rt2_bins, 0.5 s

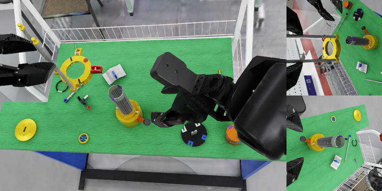R 407 -107 234, 24 61 -76, 93 -35 1, 57. L 417 88 447, 54 -47 -70, 65 76 0, 61. Camera 160 -200 874, 38 19 -91, 10 -98 -16

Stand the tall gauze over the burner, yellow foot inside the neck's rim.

0 113 76 124 150 120 138 99 127 99 99 128 129 170 198
